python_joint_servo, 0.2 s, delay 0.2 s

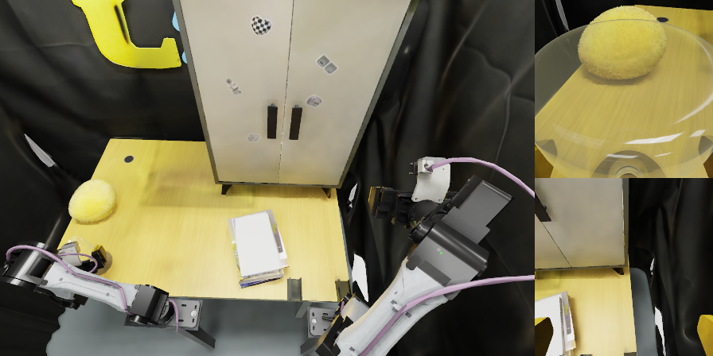R joints -41 58 102 -86 -33 -25, 188 -305 619, 83 -1 -56, -1 -100 0, 94. L joints 81 143 45 60 54 32, 192 624 123, 87 33 -36, 36 -93 0, 94. Camera -140 -31 1123, 57 2 -82, 5 -100 2
right.servo_j([-0.717, 1.008, 1.784, -1.501, -0.568, -0.445])
right.gripper.move(0.094)
left.servo_j([1.416, 2.502, 0.784, 1.053, 0.945, 0.564])
left.gripper.move(0.094)

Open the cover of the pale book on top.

left.servo_j([1.553, 2.344, 0.679, 0.861, 1.052, 0.735])
